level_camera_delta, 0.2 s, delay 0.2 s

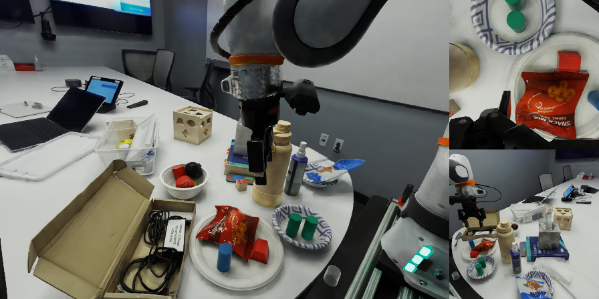R 105 241 398, 23 97 0, -29 7 -95, 87. Camera 444, 3 44 90, 100 -8 0

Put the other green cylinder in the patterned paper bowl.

R502495494495499498501
